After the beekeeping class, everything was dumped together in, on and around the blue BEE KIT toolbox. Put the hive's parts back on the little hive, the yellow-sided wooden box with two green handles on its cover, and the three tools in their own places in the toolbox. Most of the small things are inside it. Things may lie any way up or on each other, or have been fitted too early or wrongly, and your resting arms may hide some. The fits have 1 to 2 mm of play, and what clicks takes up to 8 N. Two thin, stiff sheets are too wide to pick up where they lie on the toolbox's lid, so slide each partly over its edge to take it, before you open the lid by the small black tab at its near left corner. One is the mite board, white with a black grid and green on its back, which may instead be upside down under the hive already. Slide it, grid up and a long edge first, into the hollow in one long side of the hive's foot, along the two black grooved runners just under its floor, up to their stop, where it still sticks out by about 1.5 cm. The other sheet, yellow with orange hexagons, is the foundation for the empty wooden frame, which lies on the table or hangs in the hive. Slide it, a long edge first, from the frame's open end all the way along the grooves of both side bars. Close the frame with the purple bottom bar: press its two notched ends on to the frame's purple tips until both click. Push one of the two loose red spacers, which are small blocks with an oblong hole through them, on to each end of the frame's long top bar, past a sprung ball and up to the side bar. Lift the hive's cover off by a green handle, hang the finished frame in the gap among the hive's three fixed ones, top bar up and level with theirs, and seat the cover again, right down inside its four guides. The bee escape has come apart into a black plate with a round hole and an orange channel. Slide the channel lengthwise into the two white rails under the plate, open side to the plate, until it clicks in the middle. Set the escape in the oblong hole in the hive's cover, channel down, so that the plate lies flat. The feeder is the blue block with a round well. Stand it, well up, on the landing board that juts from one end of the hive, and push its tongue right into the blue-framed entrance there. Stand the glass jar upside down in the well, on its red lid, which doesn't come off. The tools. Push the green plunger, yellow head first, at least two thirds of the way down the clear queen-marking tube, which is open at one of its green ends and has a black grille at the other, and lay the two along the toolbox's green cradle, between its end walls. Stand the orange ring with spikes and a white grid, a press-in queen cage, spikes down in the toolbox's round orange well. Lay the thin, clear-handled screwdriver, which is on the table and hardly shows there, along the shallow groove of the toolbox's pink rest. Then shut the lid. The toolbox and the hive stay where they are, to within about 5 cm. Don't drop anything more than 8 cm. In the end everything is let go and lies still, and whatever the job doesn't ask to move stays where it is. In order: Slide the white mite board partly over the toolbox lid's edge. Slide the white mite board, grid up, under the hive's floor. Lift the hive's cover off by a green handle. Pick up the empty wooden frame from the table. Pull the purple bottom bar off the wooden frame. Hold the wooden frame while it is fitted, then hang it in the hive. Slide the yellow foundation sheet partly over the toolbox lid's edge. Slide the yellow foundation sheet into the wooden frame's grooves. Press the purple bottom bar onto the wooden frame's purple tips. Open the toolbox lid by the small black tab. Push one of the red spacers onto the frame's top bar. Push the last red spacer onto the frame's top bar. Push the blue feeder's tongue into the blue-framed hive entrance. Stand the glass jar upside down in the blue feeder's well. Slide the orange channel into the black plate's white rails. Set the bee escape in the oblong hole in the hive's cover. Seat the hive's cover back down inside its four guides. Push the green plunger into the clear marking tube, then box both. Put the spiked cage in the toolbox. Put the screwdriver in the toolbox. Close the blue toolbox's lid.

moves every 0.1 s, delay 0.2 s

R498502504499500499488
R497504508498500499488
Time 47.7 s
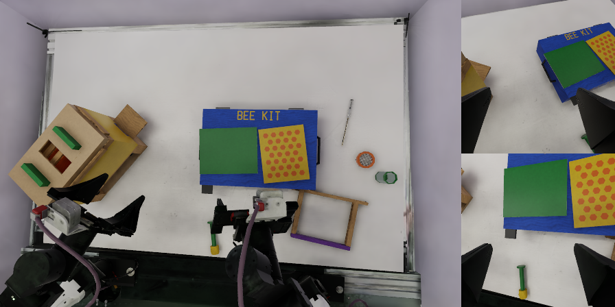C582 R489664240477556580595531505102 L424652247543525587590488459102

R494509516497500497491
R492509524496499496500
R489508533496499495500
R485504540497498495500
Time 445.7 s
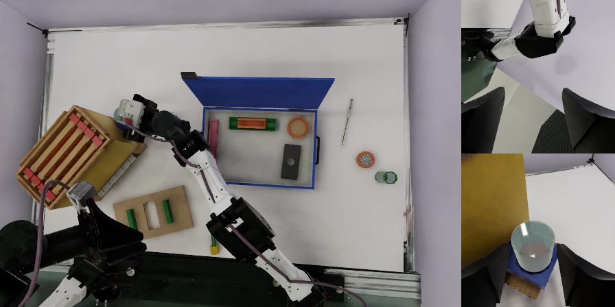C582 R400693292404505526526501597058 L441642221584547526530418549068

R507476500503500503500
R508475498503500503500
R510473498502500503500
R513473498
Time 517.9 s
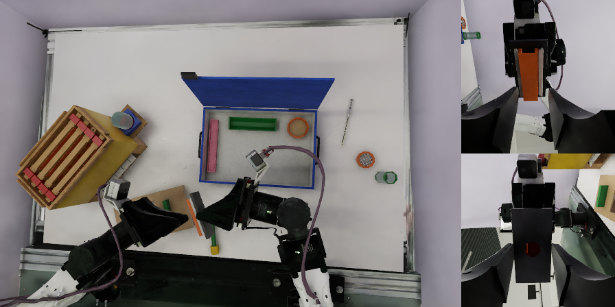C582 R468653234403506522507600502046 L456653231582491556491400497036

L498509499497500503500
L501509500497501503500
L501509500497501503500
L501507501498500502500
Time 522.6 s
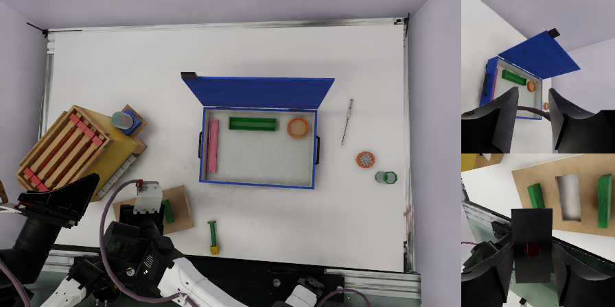C582 R414689217448581526584554501046 L419631253529522593557418501036

R506526512521496474490 L500497499
R507524511521495475490
R507522510521494475490
R509520510520494477490
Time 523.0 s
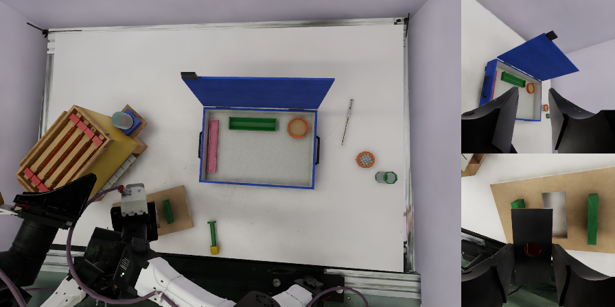C582 R412697219464586538593534512046 L418629253529521593558418501036

R510518509518495480490
R512514508514496483490
R512510506511498487490
R509508505508499491490
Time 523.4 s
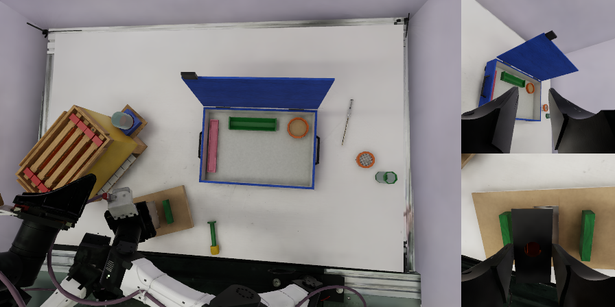C582 R410703221475584547596516522046 L418629253529521593557418501036

R509508504507500493490
R508510502506500493490
R507513502505500493490
R506513501504500494490
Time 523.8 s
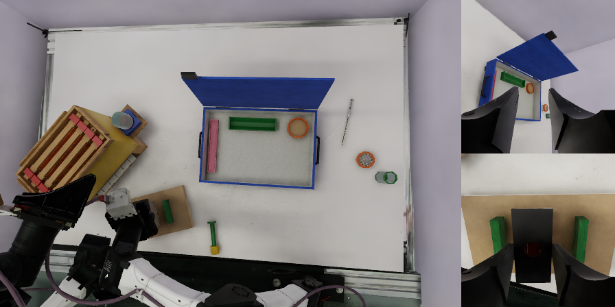C582 R411705223480583552597507525046 L418629253529521593557418500036

R506510500504500495490
R505506501504501496490
R505504500504501497490
R506504500503501497490
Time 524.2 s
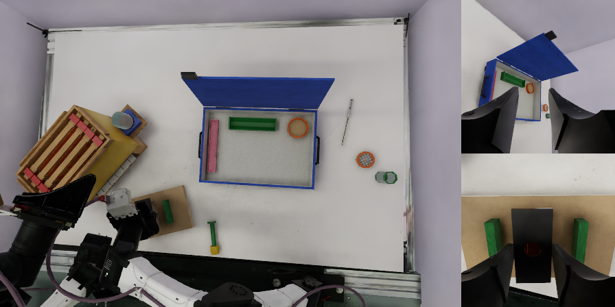C582 R412707223482583553597504526046 L418629253529521593557418500036

R506504500503501497490
R506505500502501497490
R506504500502501497490
R504503500
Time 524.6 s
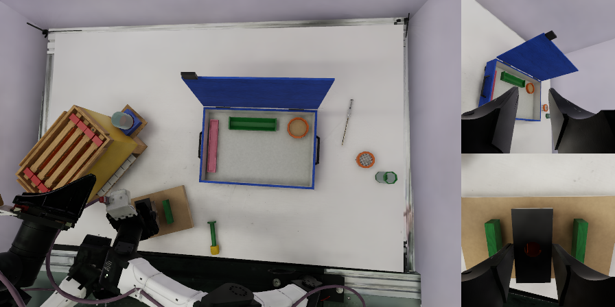C582 R412707223483582555597503526046 L418629253529521593557418500036

R503502500
R502502500
R502503499
R502502499
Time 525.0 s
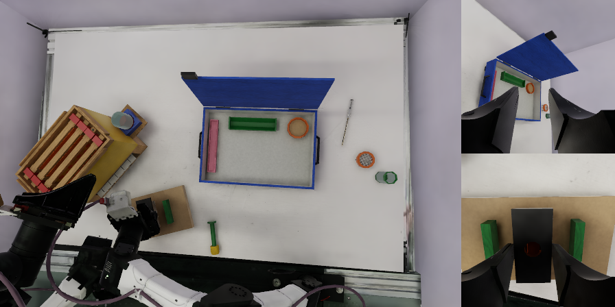C582 R413708223484581556597501526046 L418629253529521593557418500036

R502502499
R502502499
R502501499
hold
hold
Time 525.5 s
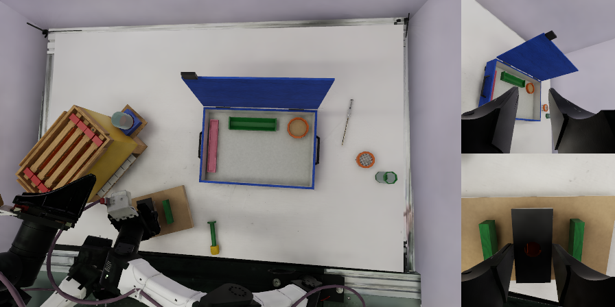C582 R413708223485581556597500526046 L418629253529521593557418500036

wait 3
R499501499499499500490
R499503498
R498505498498499500490
R498507497497498500490
R497505497497498500490
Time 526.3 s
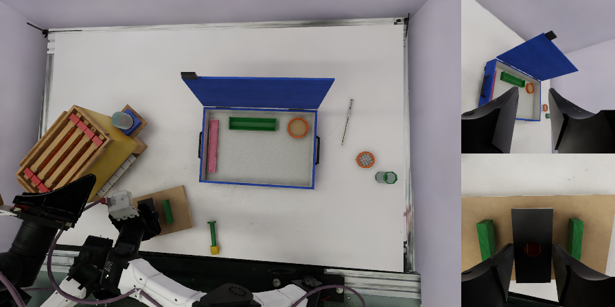C582 R413709223486581556597499525046 L418629253529521593557418501036

R497504497
R496503498
R496501498
R496501498
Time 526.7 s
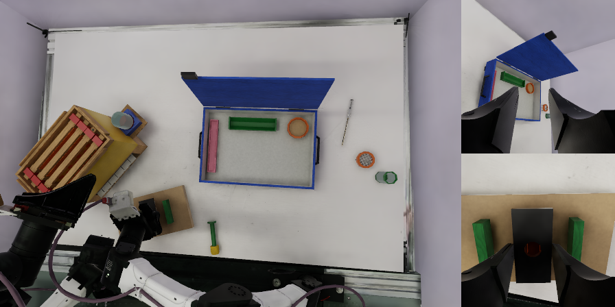C582 R414710222487582556597499525046 L418629253529521593557418501036

R496500498
R497500499
R497499500
R497498501
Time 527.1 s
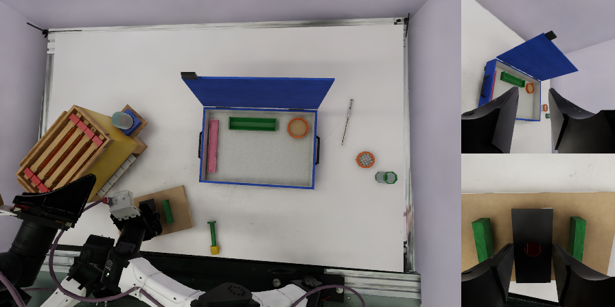C582 R414711222486583554597499526046 L418629253529521593557418501036

R498498502
R498497502
R498497502
R498497502
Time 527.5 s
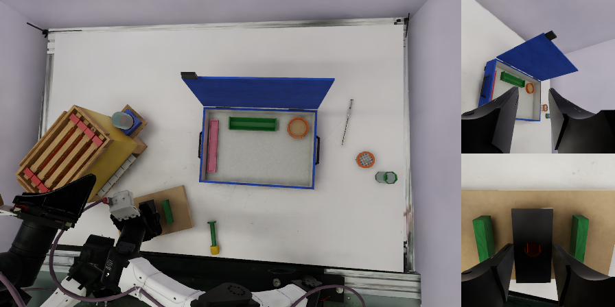C582 R413711221486583553596499527046 L418629253529521593557418501036

R497497503
R497497504
R497497503
R497497501
R498498501
R499499501
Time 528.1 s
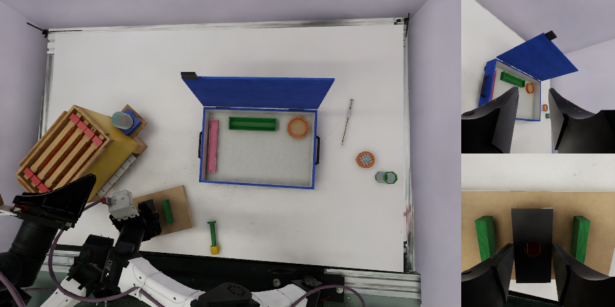C582 R413710221485583553596500527046 L418629253529521593557418501036

R499499501
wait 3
R500501502
R501502502
R501503502
R502505502
R503506502
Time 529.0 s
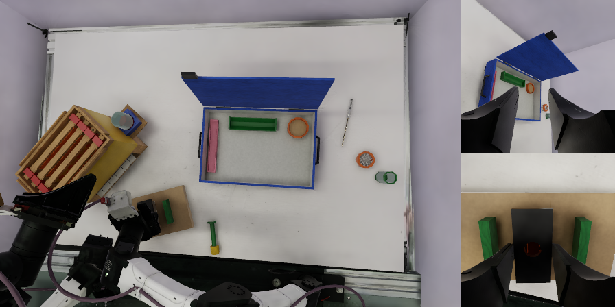C582 R412710222484583554596501528046 L418629253529521593557418501036

R504509502
R505511501
R506511500
R507511500500501497490
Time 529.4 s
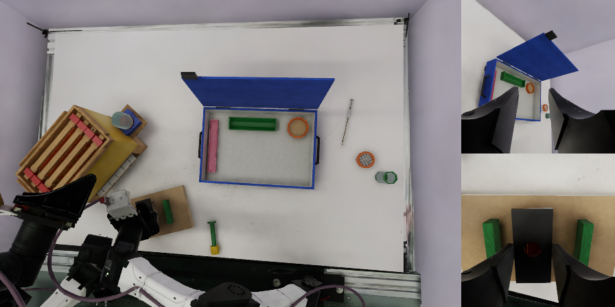C582 R411710222483582554596502528046 L418629253529521593557418501036

R507510499500501497490
R507510499500501497490
R507509499500501497490
R507508500
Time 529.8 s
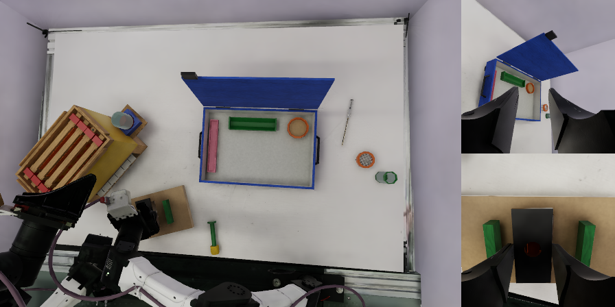C582 R411710222483582554596502528046 L418629253529521593557418501036

R506507499
R506506499
R507506499
R507506499498501497490
